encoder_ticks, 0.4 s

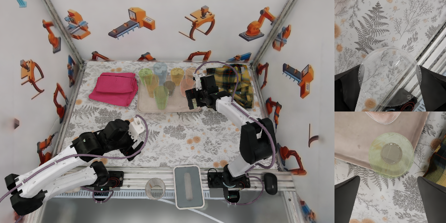R joints 19 94 65 -22 -1 -1, 387 -169 99, 59 23 -78, 36 -93 -1, 95. L joints -53 45 46 -51 -2 2, 127 141 158, 39 -52 -76, -80 -60 0, 84. Camera -137 -6 946, 48 0 -88, 1 -100 0
2268,3120,2791,1800,2032,2035,95,1443,2557,2575,1469,2030,2066,84

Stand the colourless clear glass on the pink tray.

2285,2946,2666,1765,1969,1956,95,1502,2611,2659,1427,2062,2110,43
